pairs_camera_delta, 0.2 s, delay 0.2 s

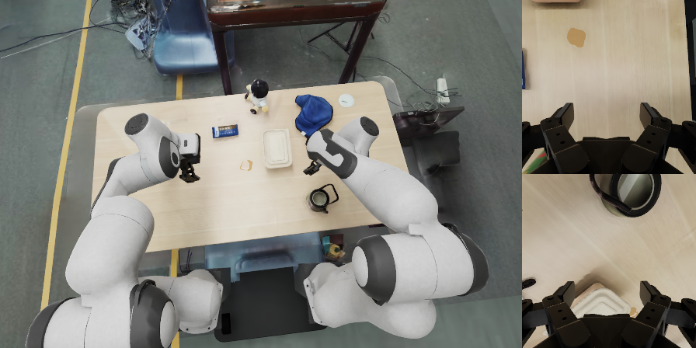R 196 -37 1091, -35 31 88, -54 70 -46, 75. L -229 -24 998, 25 31 92, 5 94 -34, 75. Camera 1175, 0 -31 -95

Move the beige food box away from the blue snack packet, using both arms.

R: position x=-11 y=-43 z=+24 rotation rx=+4.7 ry=-5.9 rz=-9.5 grip=-1 | L: position x=+57 y=-29 z=+50 rotation rx=+0.8 ry=+5.6 rz=-1.6 grip=-1
